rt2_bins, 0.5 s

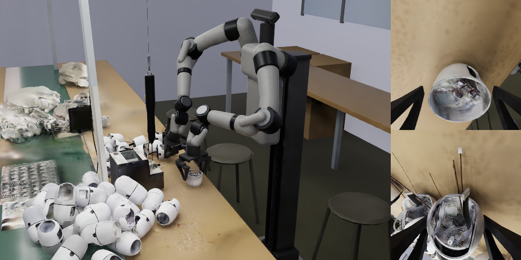R 370 -189 41, 25 -48 -84, 18 88 -44, 67. L 341 95 45, 1 -1 -100, -93 -36 0, 89. Camera 930 1692 857, -33 -88 -34, -94 35 0

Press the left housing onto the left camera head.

0 126 137 143 128 128 128 87 129 127 128 106 118 128 0
